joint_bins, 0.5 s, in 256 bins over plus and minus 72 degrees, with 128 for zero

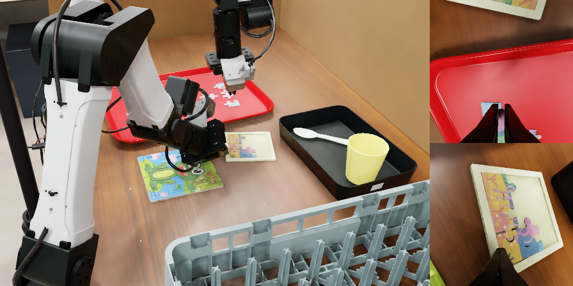R joints 52 117 51 24 22 -29, 334 85 18, 71 33 -63, 70 -45 56, 0. L joints -1 114 88 -59 -1 92, 398 234 82, 9 0 -100, -99 7 -9, 7. Camera 101 -631 570, 23 78 -58, 96 -28 0

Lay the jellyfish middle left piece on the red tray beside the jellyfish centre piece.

128 128 128 128 128 128 0 147 129 128 128 129 138 6
